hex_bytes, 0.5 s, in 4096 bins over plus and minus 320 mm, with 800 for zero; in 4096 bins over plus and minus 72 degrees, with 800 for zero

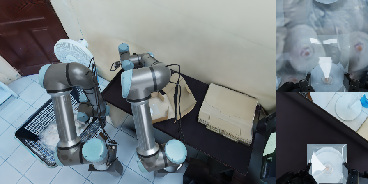R -112 1042 828, 1 100 -1, -10 1 100, 67. L -427 1260 521, -7 99 -15, 54 17 83, 68. Camera 1064, -2 84 54, 100 2 0

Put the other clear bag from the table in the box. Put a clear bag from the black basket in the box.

71E5A162C7F98047B0B0A800800800800800800AE6
